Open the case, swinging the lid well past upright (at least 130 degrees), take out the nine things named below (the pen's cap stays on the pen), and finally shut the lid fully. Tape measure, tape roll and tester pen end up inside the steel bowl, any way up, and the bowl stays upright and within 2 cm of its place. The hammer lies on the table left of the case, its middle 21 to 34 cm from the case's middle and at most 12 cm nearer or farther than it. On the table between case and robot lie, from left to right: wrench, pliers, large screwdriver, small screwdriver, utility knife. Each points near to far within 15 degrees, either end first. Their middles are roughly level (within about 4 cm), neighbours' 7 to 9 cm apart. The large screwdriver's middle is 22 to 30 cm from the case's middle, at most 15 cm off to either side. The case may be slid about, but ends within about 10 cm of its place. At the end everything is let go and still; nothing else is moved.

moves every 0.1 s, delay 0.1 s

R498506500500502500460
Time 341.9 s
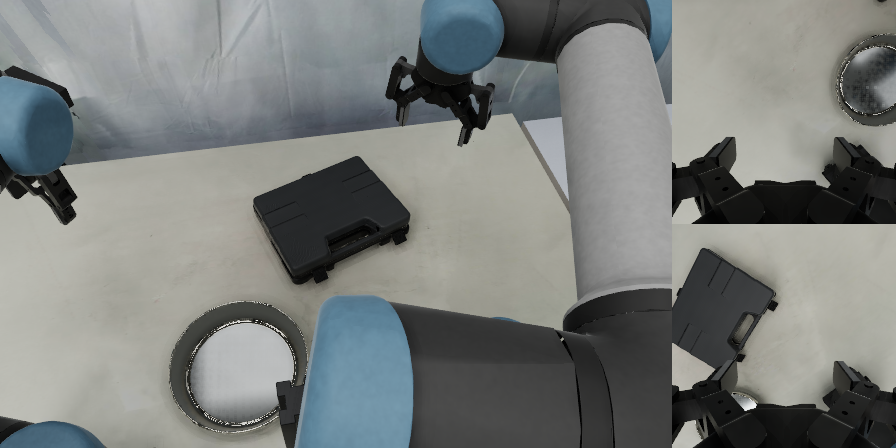C553 R540636392501600501589500454085 L406640359500600497588499452085

R495512501500503500460
R488529502500508500460
R482545503500512500460
R473565504499517501460
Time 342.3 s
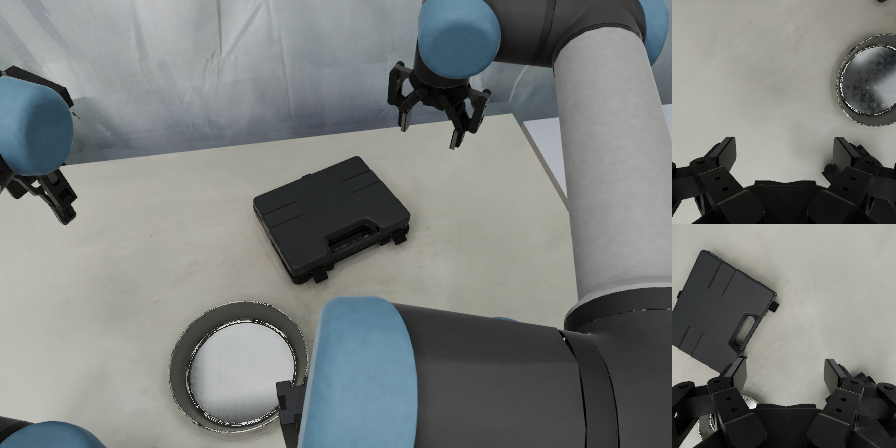C553 R538638392501600502587500452062 L406640359500600497588499452085

R467581504499521501469
R462592504499524501479
R459599504499526501481
R458602504499527501494
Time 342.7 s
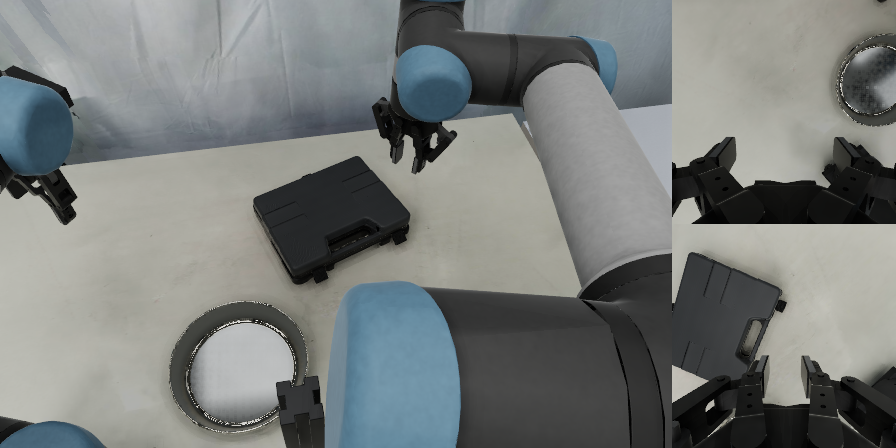C553 R531655394501600502578500438027 L406640359500600497588499452085

R458603503499528501500
R460597502499526501500
R463590501499524501500
R471572500499519501500
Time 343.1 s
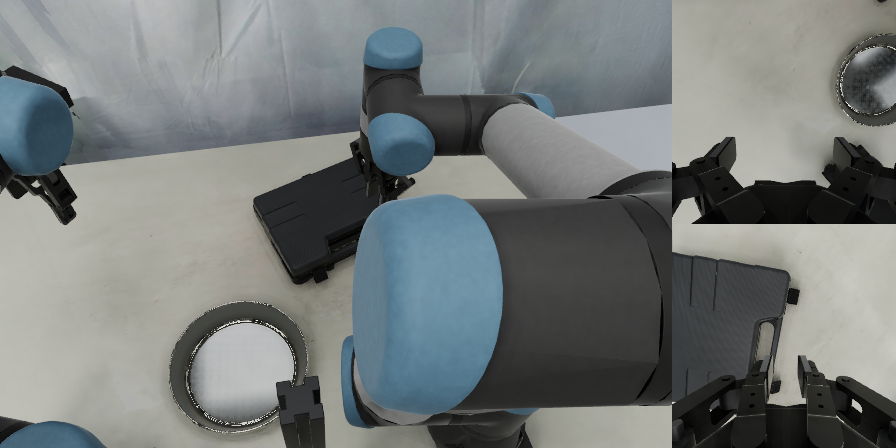C553 R522679396500600501563501422024 L406640359500600497588499452085

R477556499499515500500
R485537498499510500500
R491523497499506500500
R495513497499503500500
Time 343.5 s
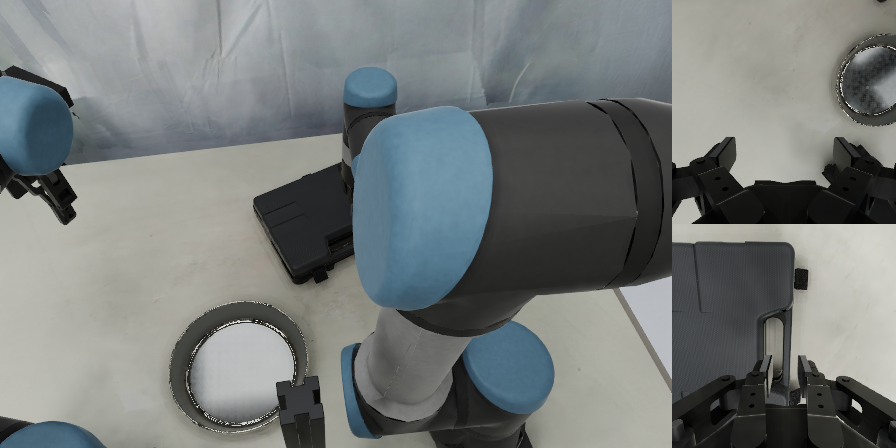C553 R516693397500600501551501414024 L406640359500600497588499452085

R498507497
R499504497
R500503496
R500503497
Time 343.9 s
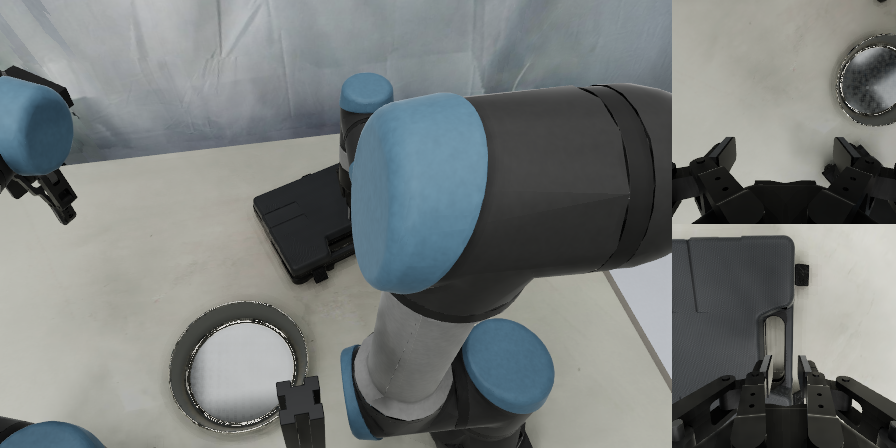C553 R515695397500600501550501413024 L406640359500600497588499452085

R500502497
R500501498
hold
hold
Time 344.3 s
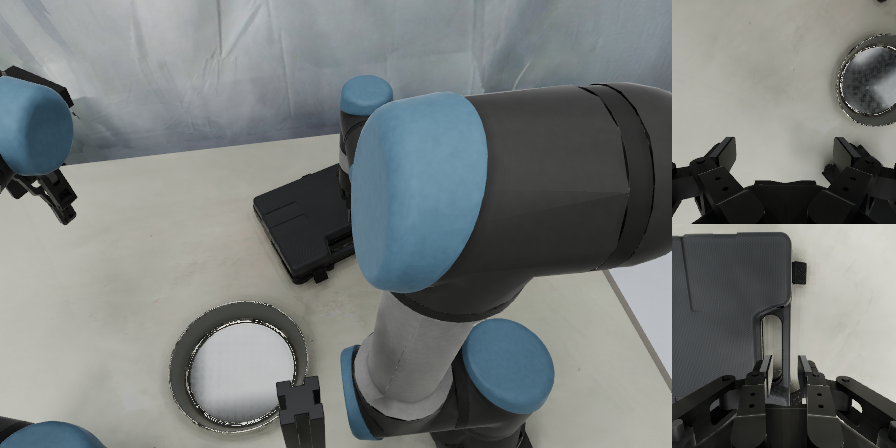C553 R515696396500600500550500413024 L406640359500600497588499452085

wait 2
R500508501
R500517500
R500533500
R500547500
R500547500
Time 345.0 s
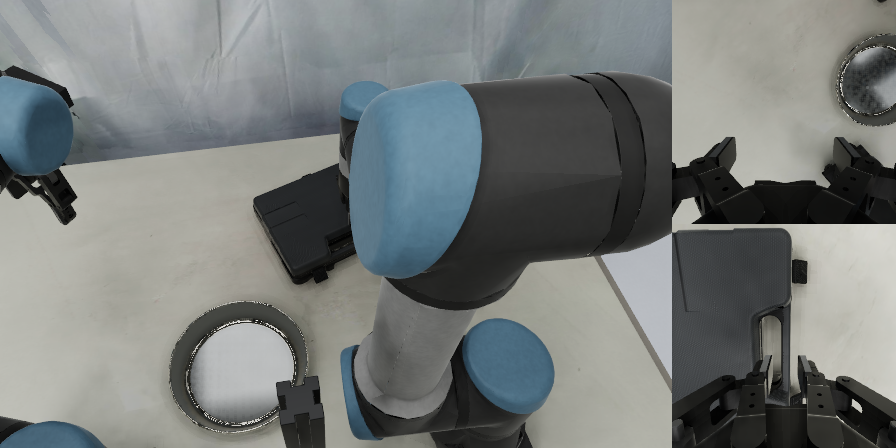C553 R515699396500600500550500413024 L406640359500600497588499452085

R500542500
R500530499
R500518499
R500510499
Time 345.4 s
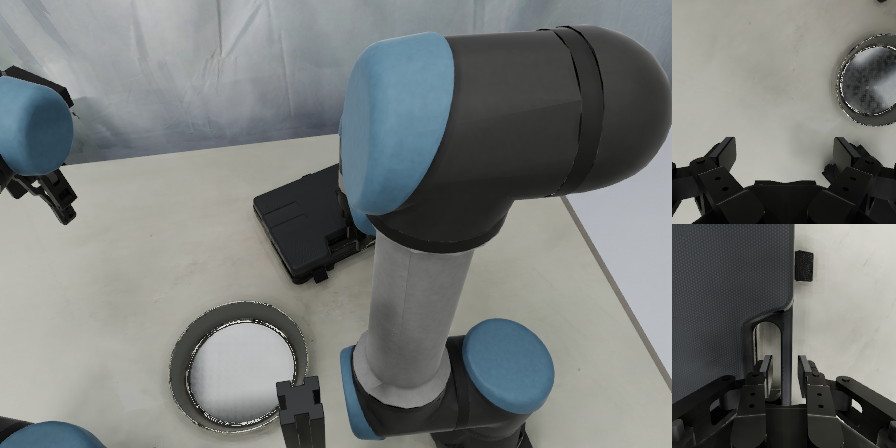C553 R515709396500600500550500413024 L406640359500600497588499452085

R500505500
R500503500
hold
hold
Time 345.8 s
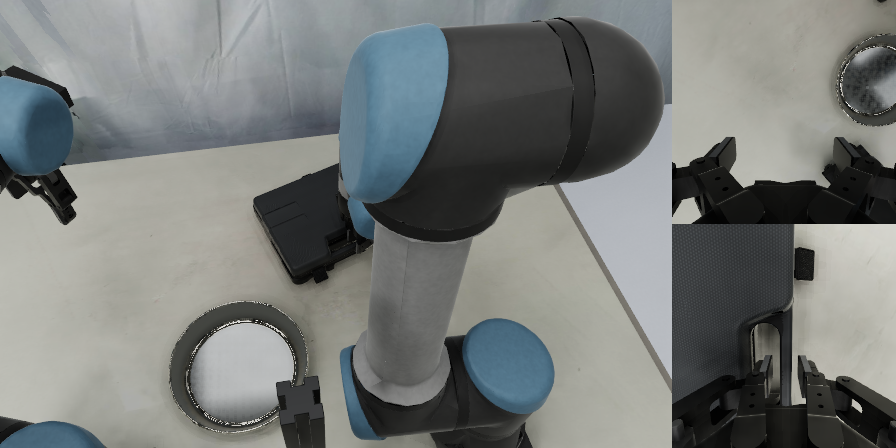C553 R515711396500600500550500413024 L406640359500600497588499452085

hold
hold
hold
hold
R500500500500500500476
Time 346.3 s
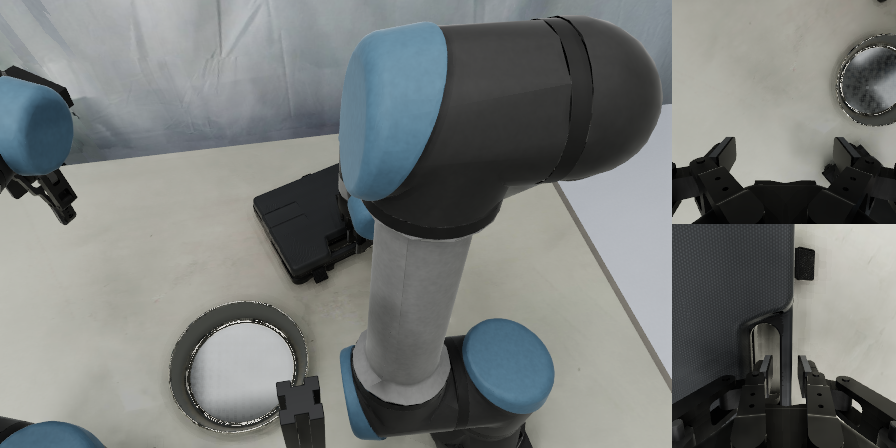C553 R515711396500600500550500413024 L406640359500600497588499452085

R500500500500500500476
R500500500500500500476
hold
R500500500500500500490
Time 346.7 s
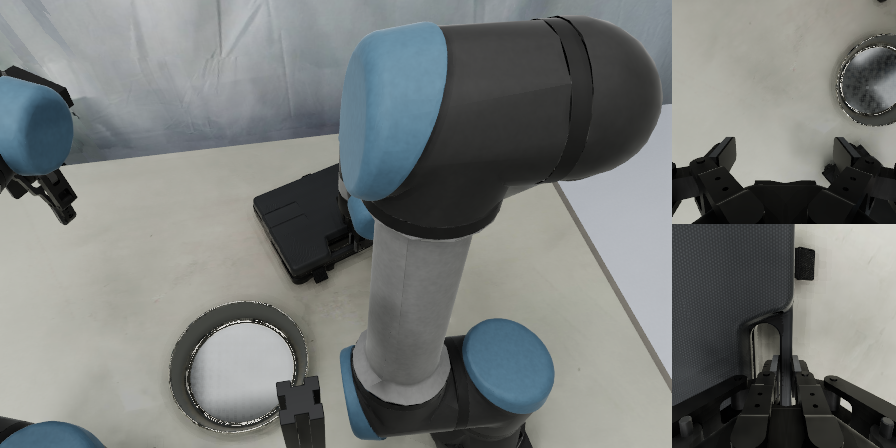C553 R515711396500600500550500413009 L406640359500600497588499452085

R500498500500500500491
R500498500500500500491
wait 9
R500494501499501499491
R499488500498501499491
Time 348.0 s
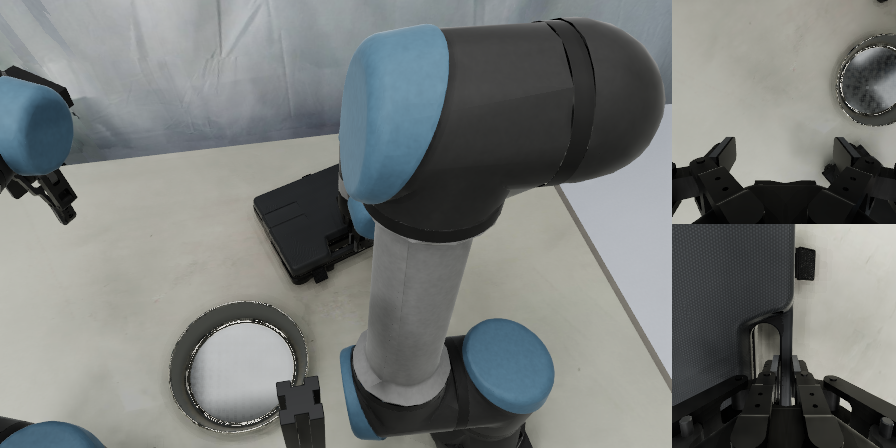C553 R515711395500600500550500413009 L406640359500600497588499452085

R498474497495505497491
R498463493492509496491
R496448493489514495491
R494437494486518494491
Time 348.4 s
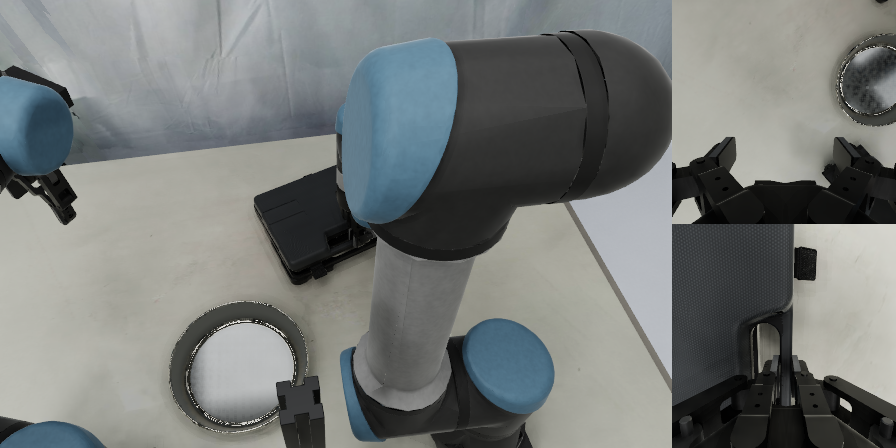C553 R514706395502600496547496412009 L406640359500600497588499452085

R492427505483518493491
R490419516480517492490
R487420532475512490490
R485422546469508489490
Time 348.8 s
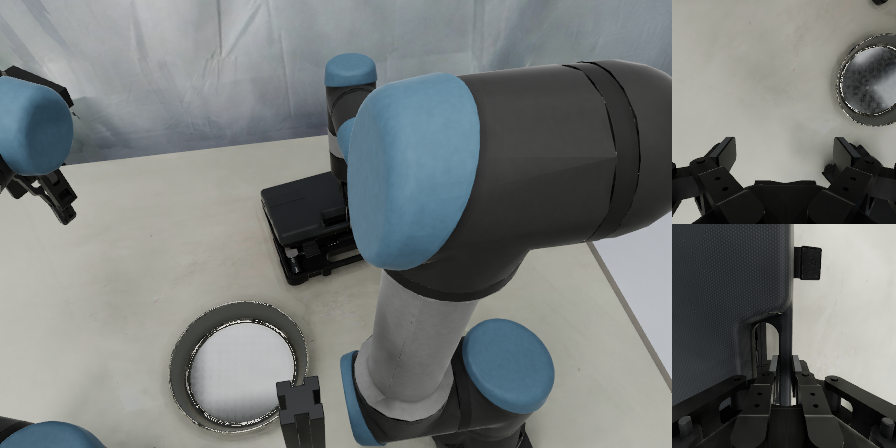C553 R513690396506598482533481408011 L406640359500600497588499452085

R483432558462505488490
R481440566457502487490
R481453567457501487490
R481463565459500488490
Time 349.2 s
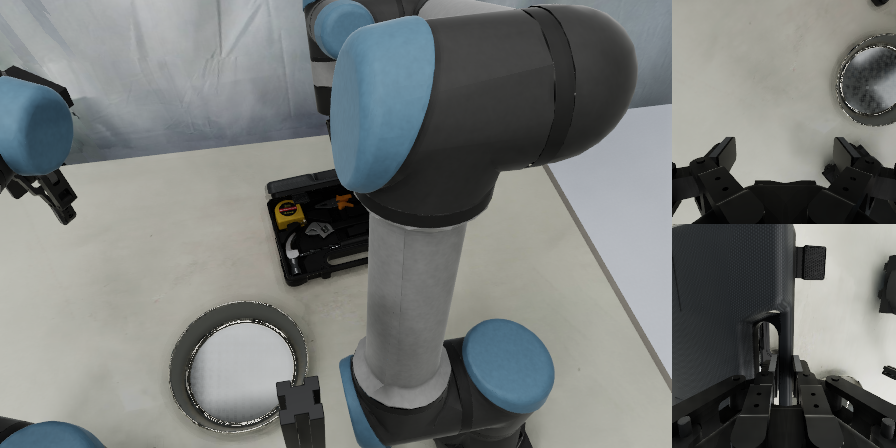C553 R508672409513588454525452416012 L406640359500600497588499452085

R485476553467500490490
R488485541474500492490
R493493527483500495490
R496497515490500497490
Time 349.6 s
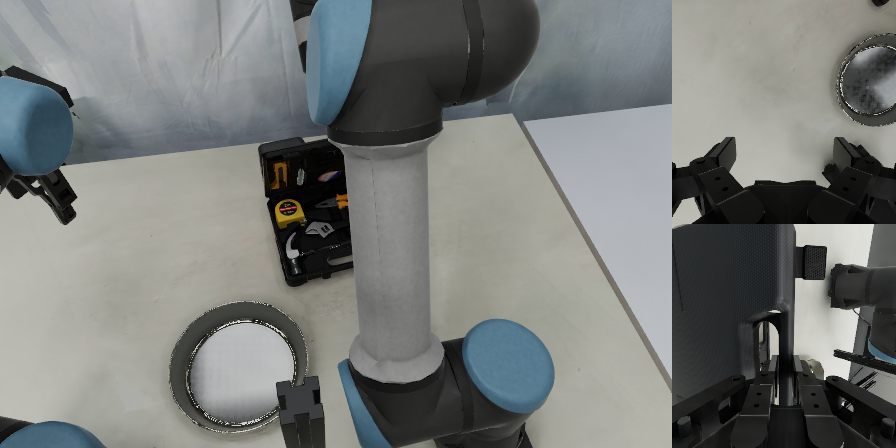C553 R504664422520569431520428433012 L406640359500600497588499452085

R498500508495500498490
R499501504497500499490
R500502502
R500502501
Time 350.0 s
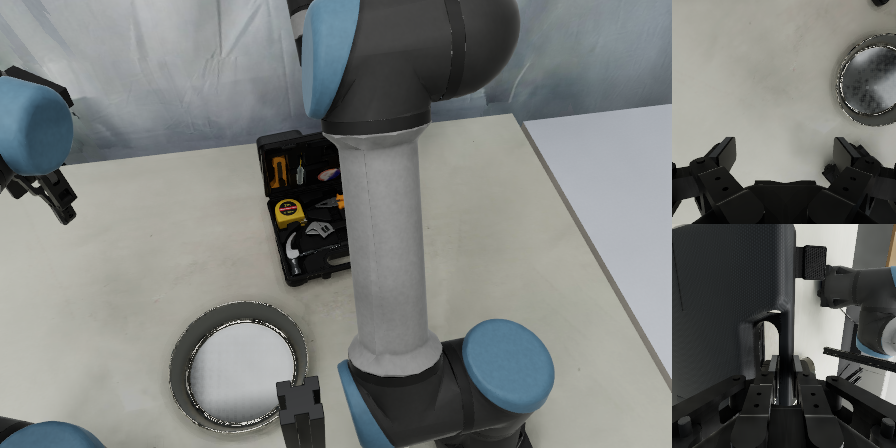C553 R504663425521565427518424438012 L406640359500600497588499452085

R500502500
R500502500
hold
hold
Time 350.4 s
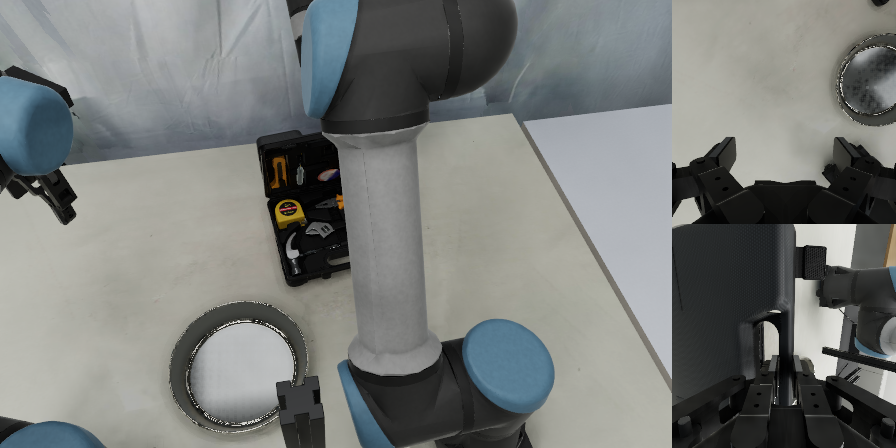C553 R503664425521564426518423439011 L406640359500600497588499452085

hold
hold
hold
R501501498505500501516
R501502497509500502516
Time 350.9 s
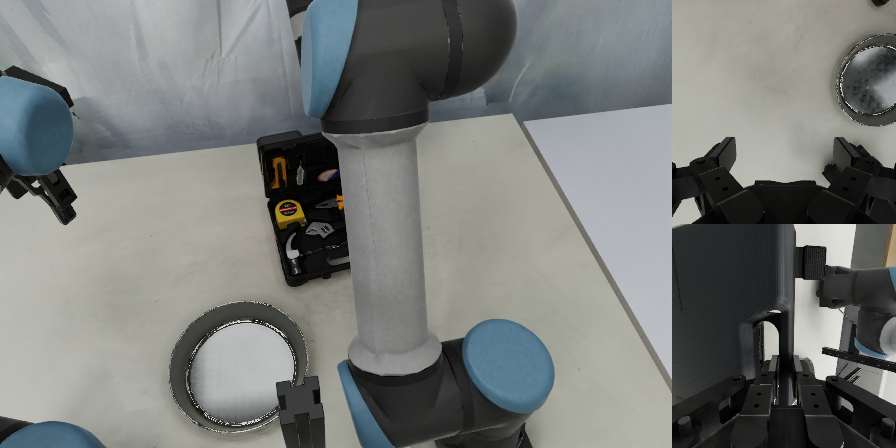C553 R503664425522564426518423439011 L406640359500600497588499452085

R501502496519500505516
R501502497528500508516
R500501501535500510507
R499499505539500512500
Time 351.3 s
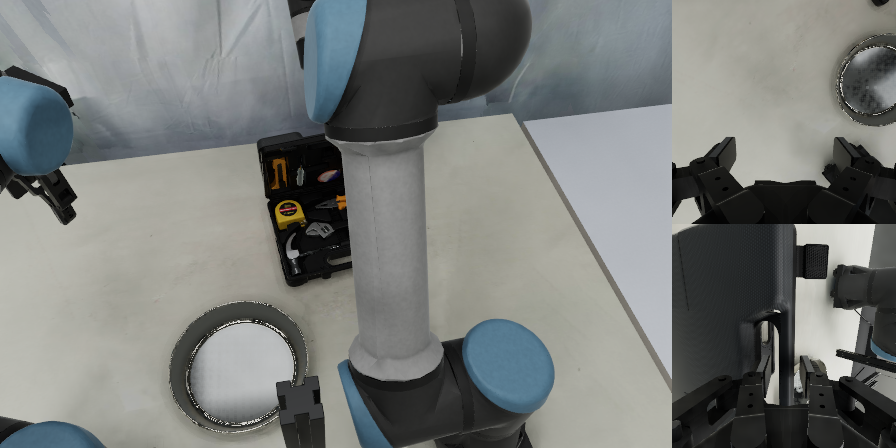C553 R504665424519574435521432429027 L406640359500600497588499452085

R498497511542500512500
R497496515543500513500
R495495522544500513500
R493494528544500513500
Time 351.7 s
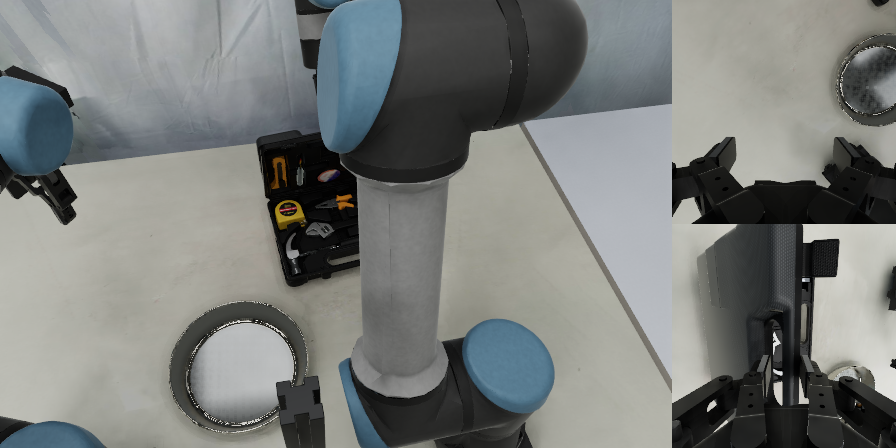C553 R503665427511592463526462411027 L406640359500600497588499452085

R492495531544500513500
R492495532544500513500
R493496527544500513500
R495497523544500513500
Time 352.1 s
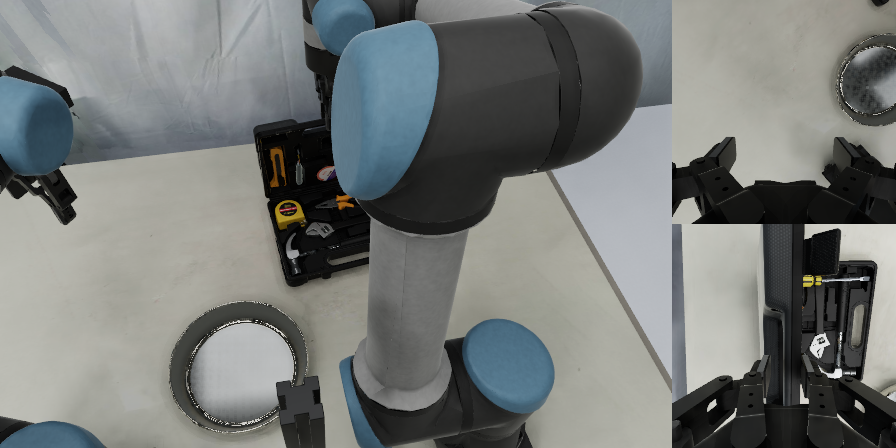C553 R501665434500600499528499404027 L406640359500600497588499452085

R497497516544500512500
R498497511544500512500
R500496505544500512500
R501496500544500513500
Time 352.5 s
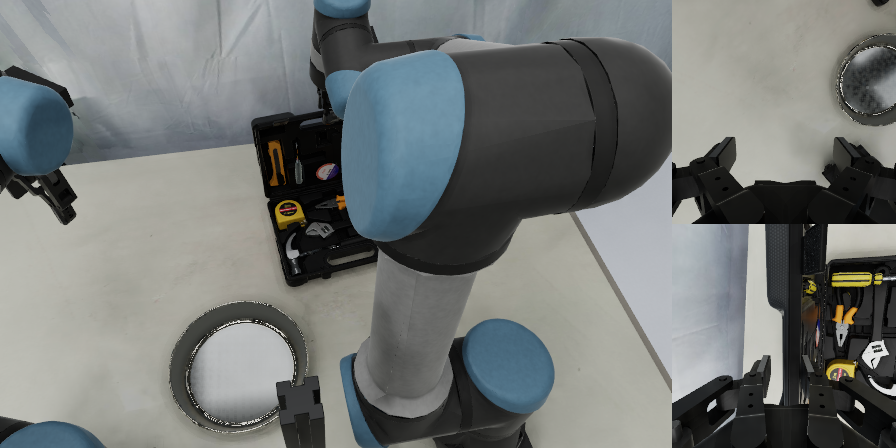C553 R499665439490593535526536411027 L406640359500600497588499452085

R502496496544500513500
R503495494545500513500
R503496493544500512500
R503496493544500512500
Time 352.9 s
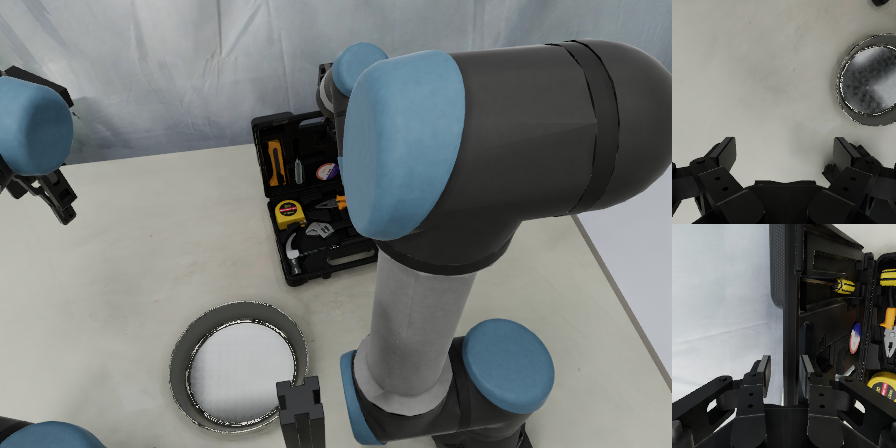C553 R499665439481573566520568430027 L406640359500600497588499452085

R502497493545500512500
R502497493545500513500
R502498494546500513500
R502498493547500514500
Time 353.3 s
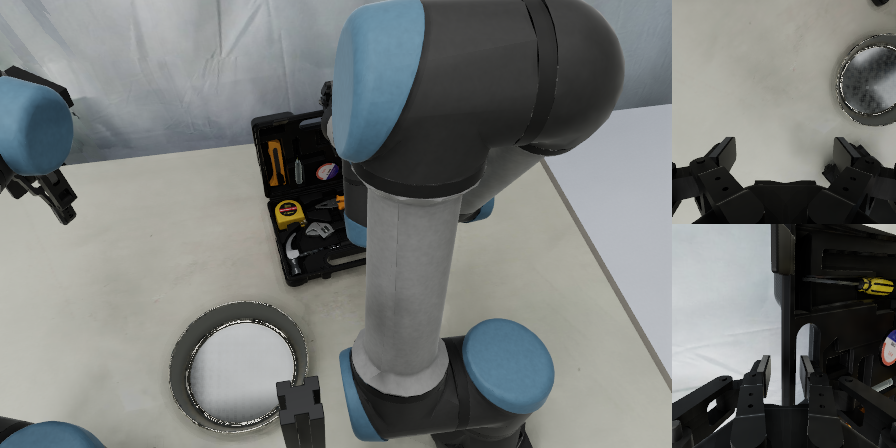C553 R499664439475545586513589457027 L406640359500600497588499452085

R502499493543500512472
R502500493538500511472
R502501493528500508472
R502501494518500505473
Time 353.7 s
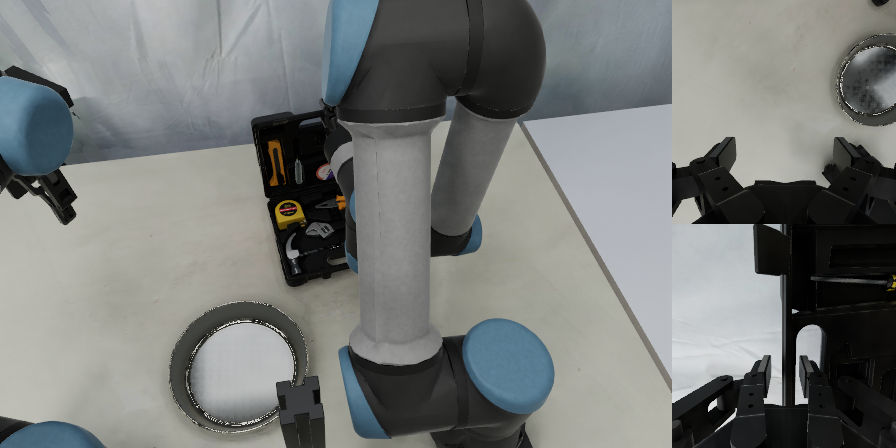C553 R499663439472513595504599488019 L406640359500600497588499452085

R502501496510500503488
R502500498505500501490
R501499499503500501491
R501499500502500500491
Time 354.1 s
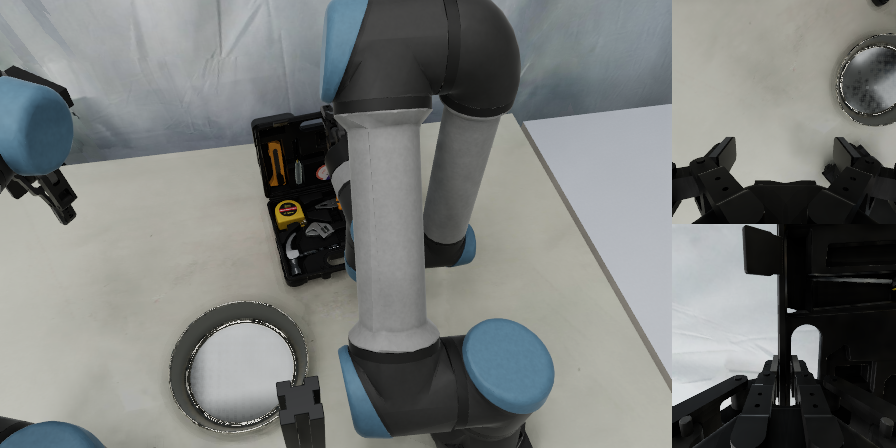C553 R500664437472501596500600499009 L406640359500600497588499452085

hold
hold
hold
hold
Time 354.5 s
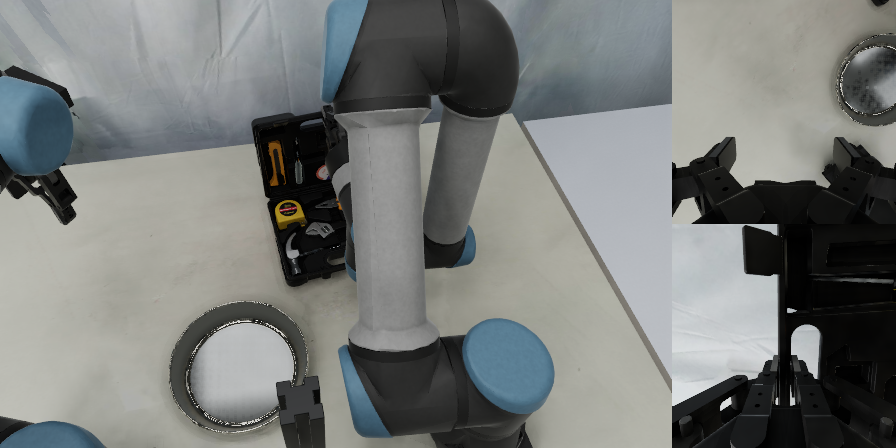C553 R500664437472500596500600500009 L406640359500600497588499452085

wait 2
R499500504497500499491
R498500508495500499491
R494502521488500497491
R491504532481500495491
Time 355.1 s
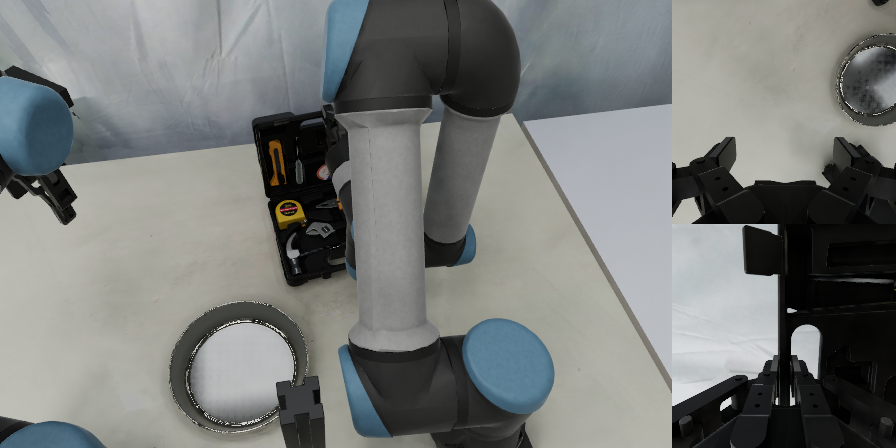C553 R500664438472502596501600498009 L406640359500600497588499452085

R486510547472500492491
R482516559464500490491
R480526566458500488491
R479535570454500487491
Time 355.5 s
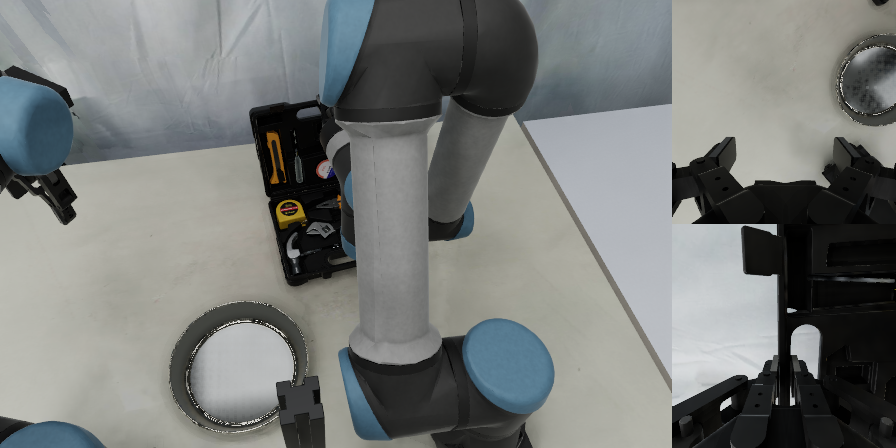C553 R497666449473523593506597478009 L406640359500600497588499452085

R479545568451500486491
R479553567449500485491
R481562562447500485491
R482570557446500485491
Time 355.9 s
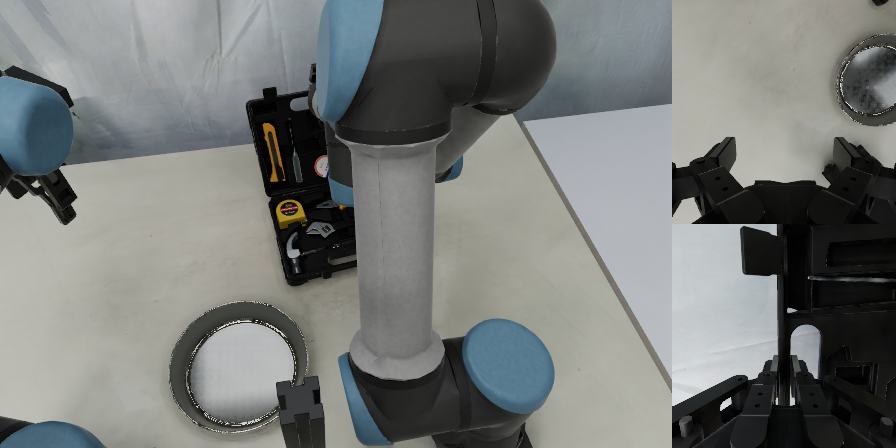C553 R492675466477557579516582446009 L406640359500600497588499452085

R484577548446500484491
R486582541446500484491
R489580530450500486491
R491575521455499487491
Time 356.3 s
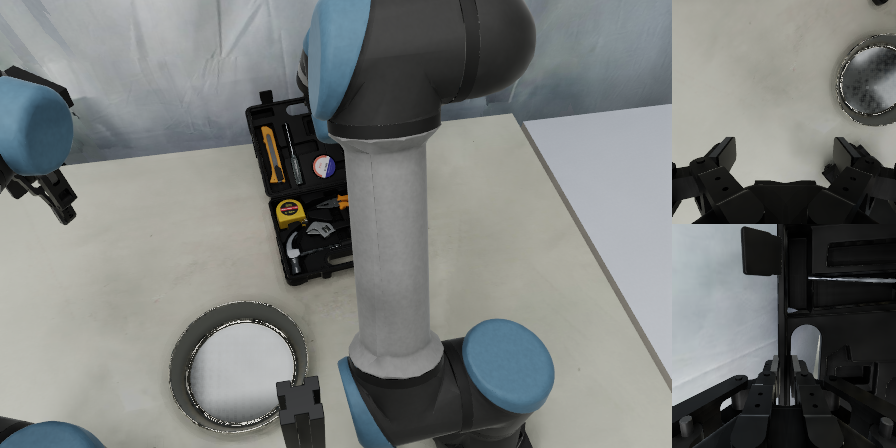C553 R489692479486587548524550417009 L406640359500600497588499452085

R494563512463499490491
R495552506470499492491
R496540502477500494491
R497531499483500495491
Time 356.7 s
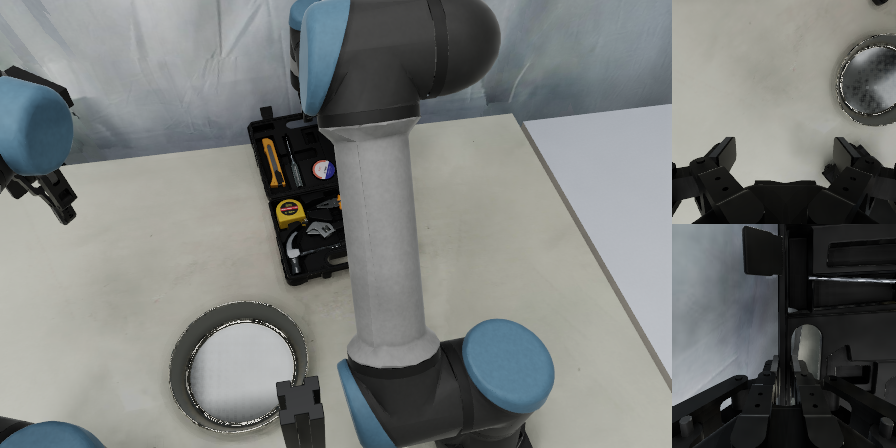C553 R487708483495598517528518406009 L406640359500600497588499452085

R498522498489500496491
R498515498493500497491
R498510497496500498491
R498507497
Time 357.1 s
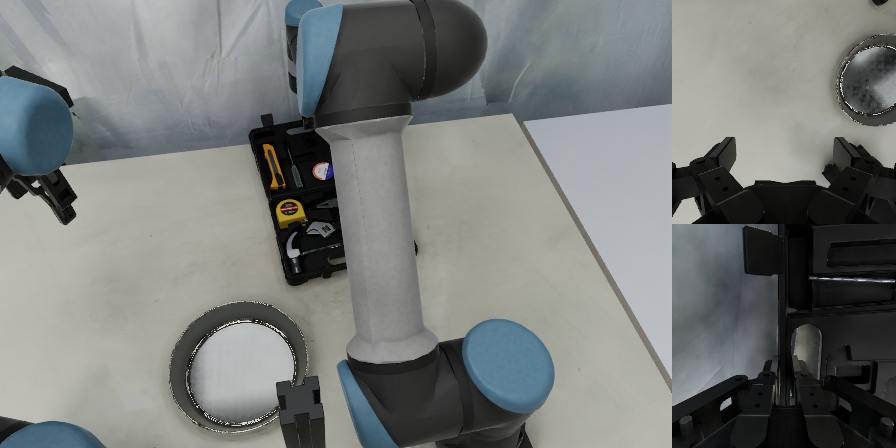C553 R487713484498600507528507404009 L406640359500600497588499452085

R498505497
R498504497
R498503497
R498503498
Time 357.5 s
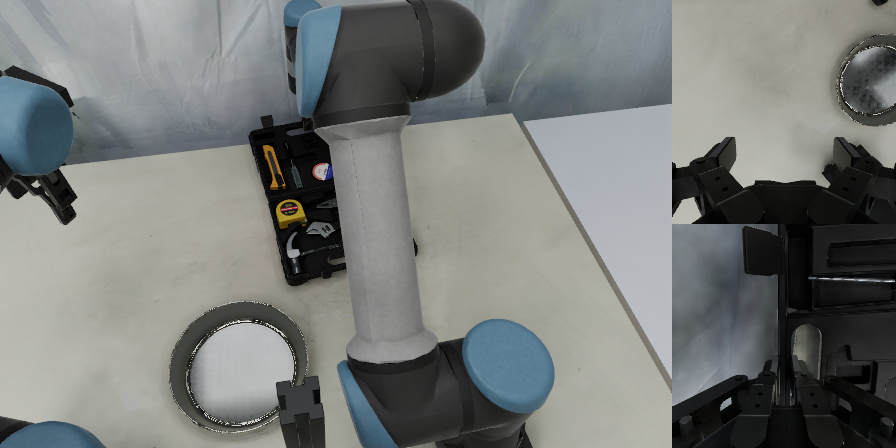C553 R487714484499600506528506404009 L406640359500600497588499452085

R499502498
hold
hold
hold
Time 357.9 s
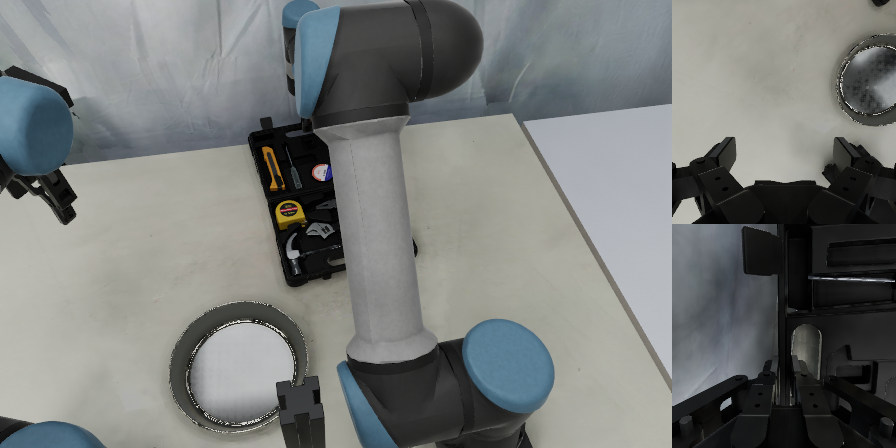C553 R487715483499600505528505404009 L406640359500600497588499452085

hold
R500499500500500501517
R500499500500500501517
R500499500500500501517
R501499501500500500517
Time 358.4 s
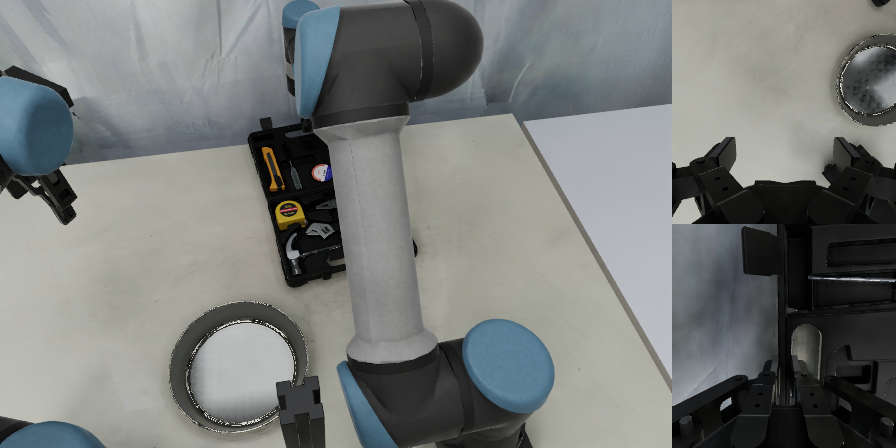C553 R486715483499600505528505404014 L406640359500600497588499452085

R501499501500500500507
R502499501
R501499501
R501499501
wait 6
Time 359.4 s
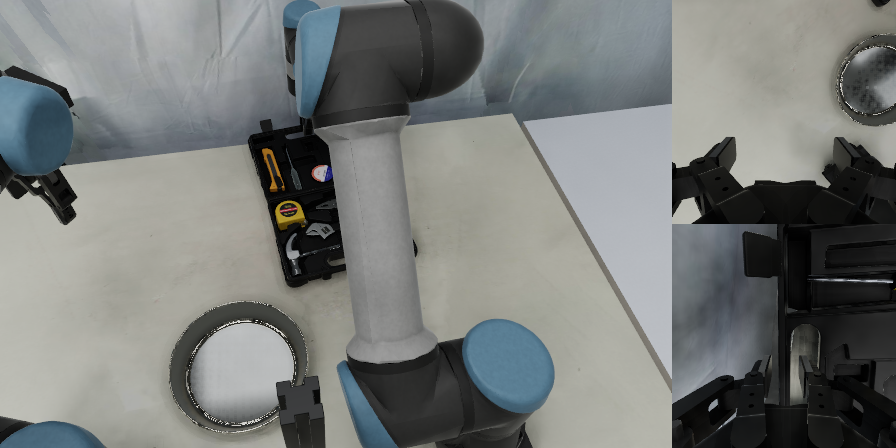C553 R487715483499600505528505404026 L406640359500600497588499452085

R500492501
R500485500
R501474498500498500500
R502465497500497500500
R513465481498485499507
R524467466497473498507
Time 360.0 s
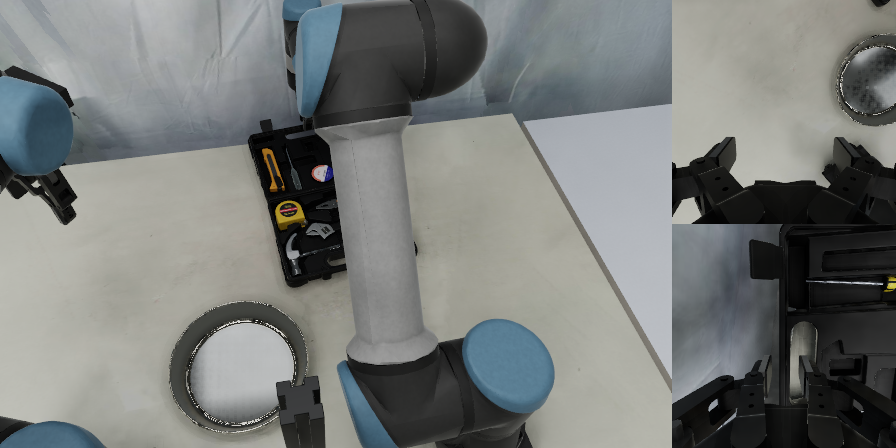C553 R487710483499600504529505405026 L406640359500600497588499452085

R539476444494456498507
R551485426492442498507
R560493413490433498500
R565498405489427499500
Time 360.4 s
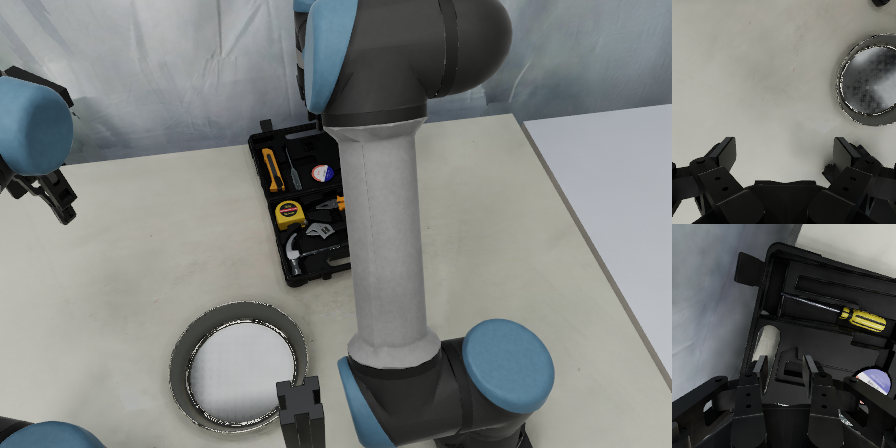C553 R495703472500600500558500418033 L406640359500600497588499452085

R567501401489424501500
R569503399488422503500
R564503405488427505500
R560503410488431506500
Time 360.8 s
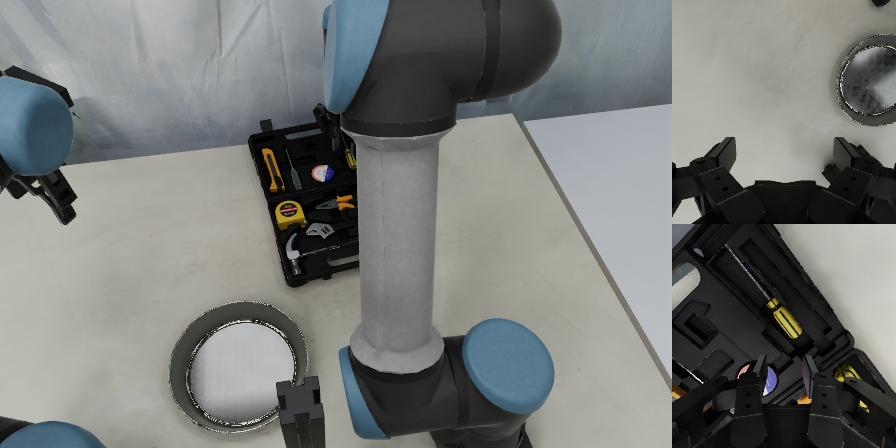C553 R511703450502600492594495467033 L406640359500600497588499452085

R548503427490445505500
R537503442492457504500
R524502462495473503500
R514502476497484502500
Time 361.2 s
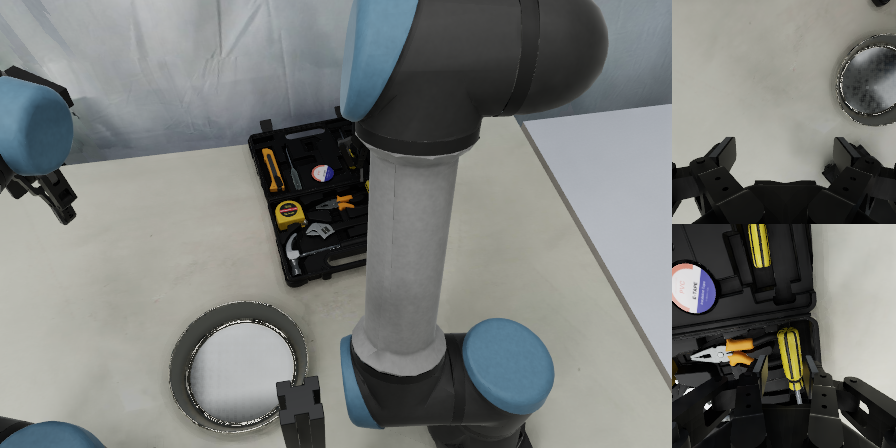C553 R524703432504599485599498516033 L406640359500600497588499452085

R507502487498492501500
R504501492499496501500
R502501495
R501501497
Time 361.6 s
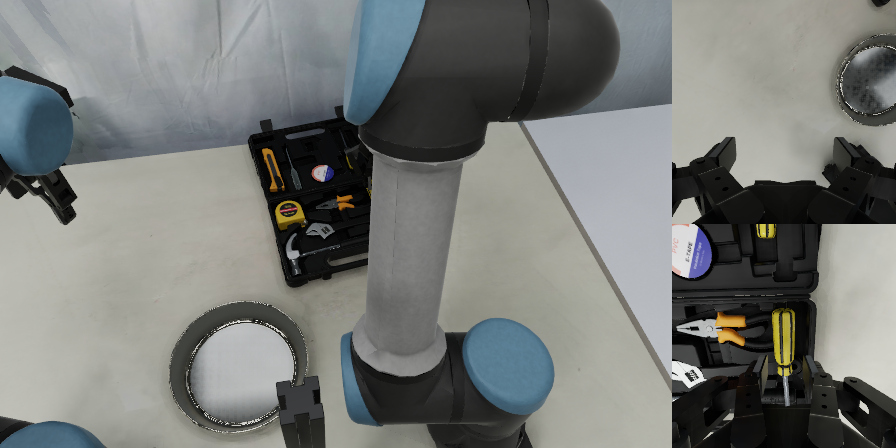C553 R526703428505599484597500526033 L406640359500600497588499452085

R500501498
hold
hold
hold
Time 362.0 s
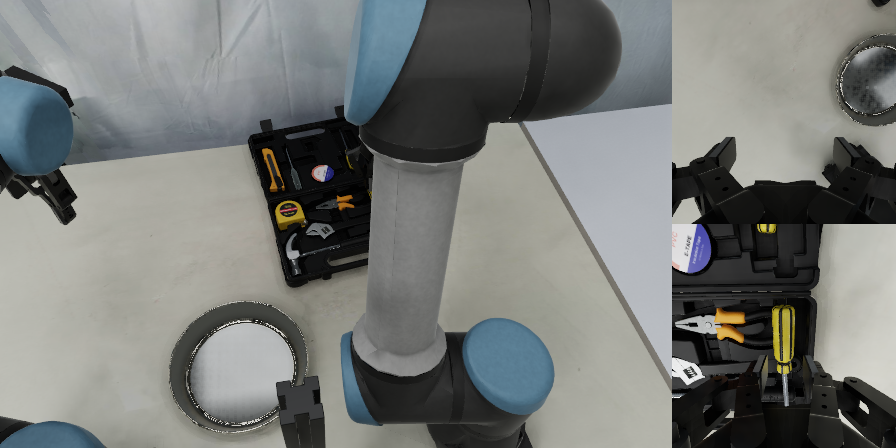C553 R526703427504598483596500527033 L406640359500600497588499452085

hold
R499508501
R498516501
R498524501500499500500
R497530500
R498529500
R498527499
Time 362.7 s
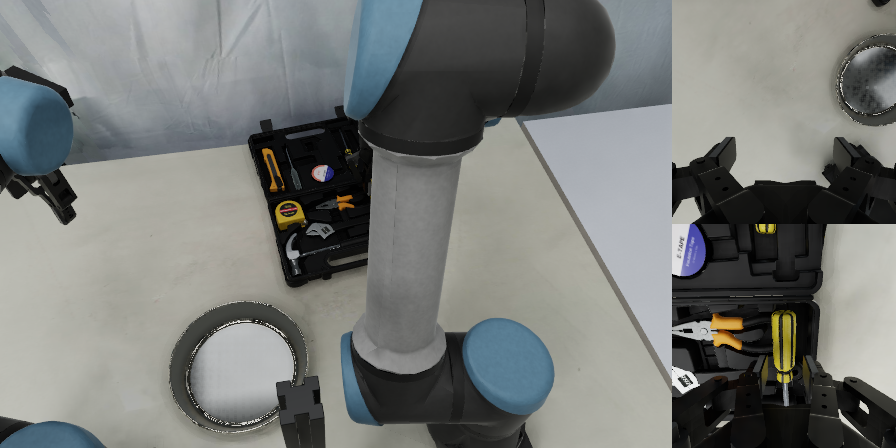C553 R526708428504599484596500527033 L406640359500600497588499452085

R498520499
R499514499
R499509499
R499506499
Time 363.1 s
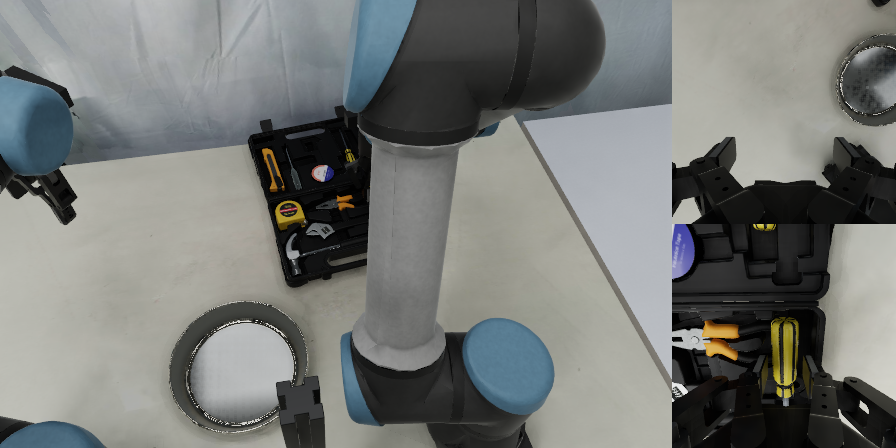C553 R526712428504599484596500527033 L406640359500600497588499452085

R499504499
R499503499
R499503499
R499502499
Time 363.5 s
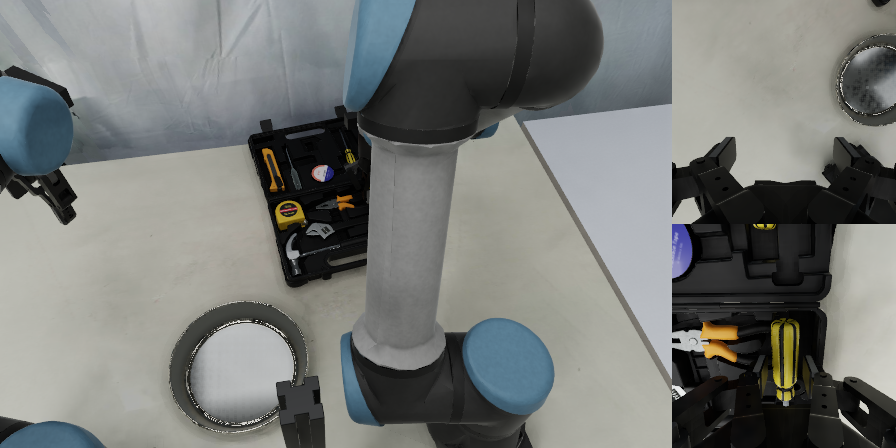C553 R526713428504599484596500527033 L406640359500600497588499452085

hold
hold
hold
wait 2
R500500500500500499467
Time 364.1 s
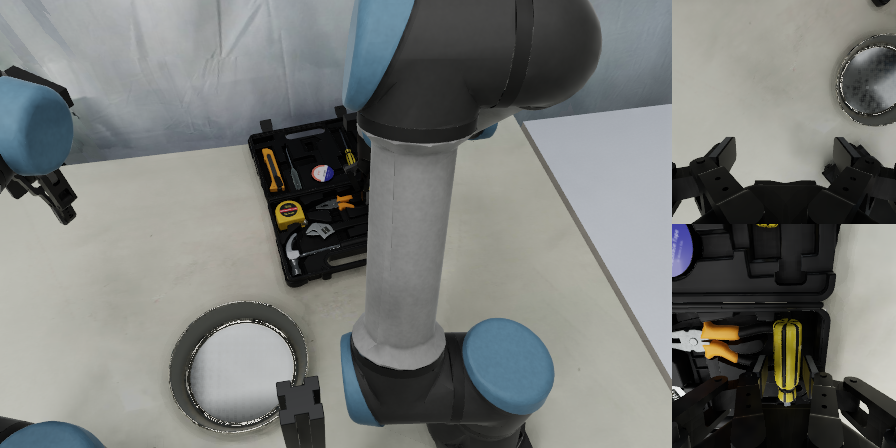C553 R526714427504598483596500528033 L406640359500600497588499452085

R500500500500500499467
R500500500500500500467
hold
R500500501500500500478
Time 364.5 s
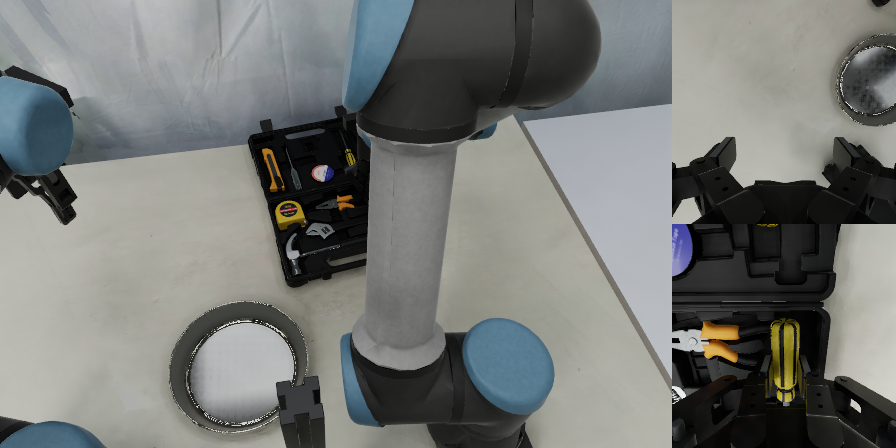C553 R526714427505598483596500528022 L406640359500600497588499452085

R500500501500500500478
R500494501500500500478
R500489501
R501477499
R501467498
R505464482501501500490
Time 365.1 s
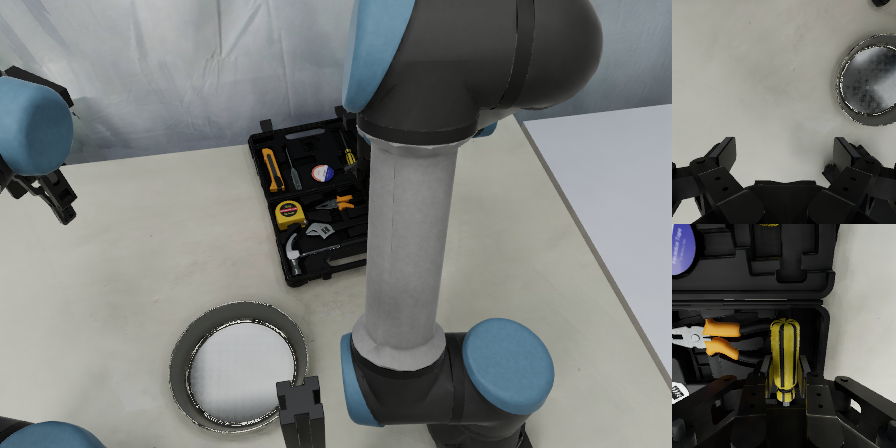C553 R526712427505598483596500528022 L406640359500600497588499452085

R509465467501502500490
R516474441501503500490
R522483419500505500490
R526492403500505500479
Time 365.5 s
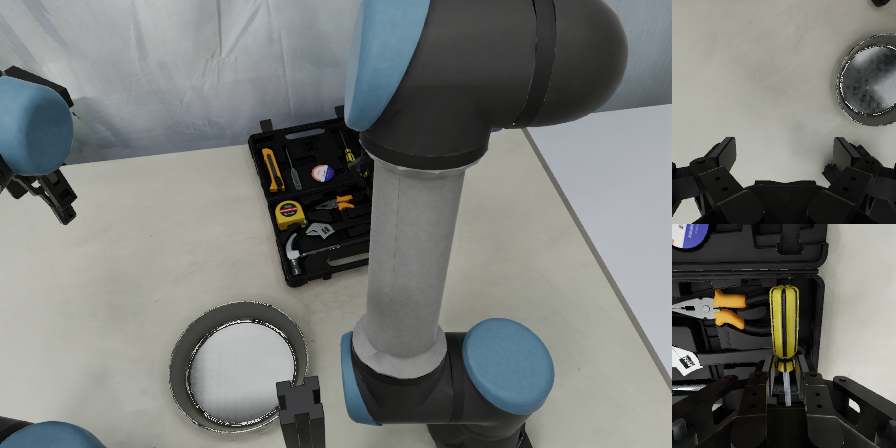C553 R527704420505598483596500527017 L406640359500600497588499452085

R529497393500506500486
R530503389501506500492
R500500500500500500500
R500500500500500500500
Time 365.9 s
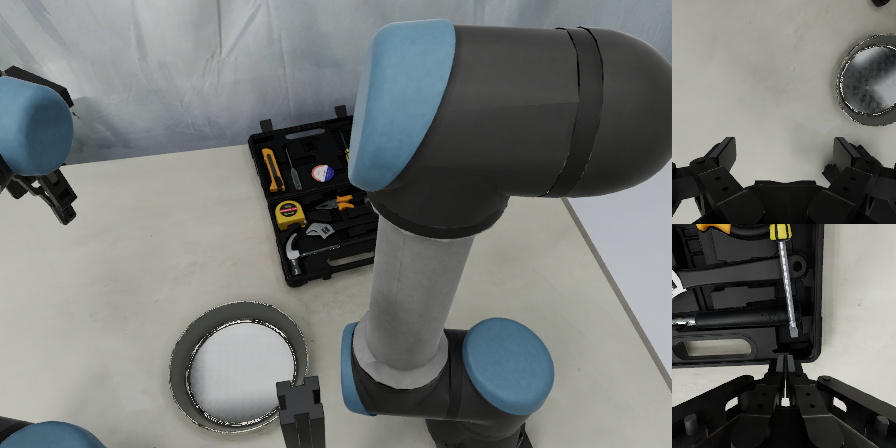C553 R534703396504598482598500522001 L406640359500600497588499452085

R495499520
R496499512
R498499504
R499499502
